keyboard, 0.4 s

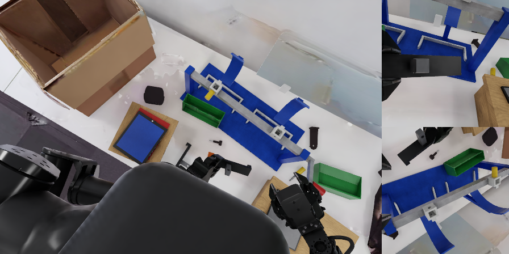R 248 656 -17, -3 78 63, 84 -32 44, 59. L 89 819 45, 62 68 39, -26 65 -71, 32. Camera 966, 0 98 20, 100 0 0

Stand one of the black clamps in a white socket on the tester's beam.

R> a5 f10 w17 k1 q2 l2 x27 L> d4 r10 w9 i7 e1 l3 x32
